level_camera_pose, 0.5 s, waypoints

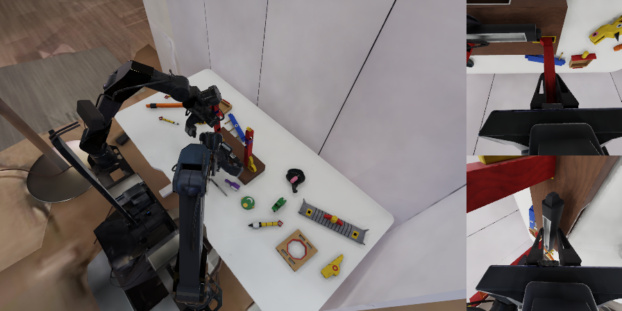R -24 827 583, 34 67 66, -53 72 -46, 25. L -74 757 695, 40 86 33, -64 0 77, 20. Camera 900, 0 82 57, 100 0 0
R494707396534567566447572454025 L482689424540586533436500577020

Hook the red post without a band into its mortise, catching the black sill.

R494707396534567565447572454000 L481694424539586532436500577000
